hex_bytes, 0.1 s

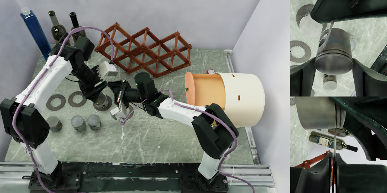R -116 735 496, -93 27 23, -29 -95 -6, 2. L -182 750 467, 39 92 5, 38 -11 -92, 57. Camera 944, 4 85 52, 100 -4 0

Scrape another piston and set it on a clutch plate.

7FE8057FC800800800FFF8047FB7F67F980666CCFA
